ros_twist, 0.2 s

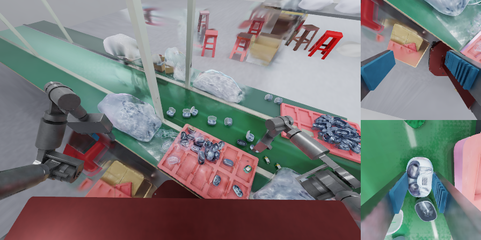R 386 -481 50, -1 -1 -100, -71 71 0, 33. L 342 389 266, -3 0 -100, 2 -100 0, 74. Base. Camera 59 1 814, 59 1 -81, 1 -100 -1

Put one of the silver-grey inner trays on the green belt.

right_twist: {linear: {x: 0.028, y: -0.031, z: -0.091}, angular: {x: 0.02, y: -0.05, z: -0.02}}
right_gripper: {position: 0.030}
left_twist: {linear: {x: 0.000, y: 0.000, z: 0.000}, angular: {x: 0.00, y: 0.00, z: 0.00}}
left_gripper: {position: 0.074}
cmd_vel: {linear: {x: 0.000, y: 0.000}, angular: {z: 0.00}}
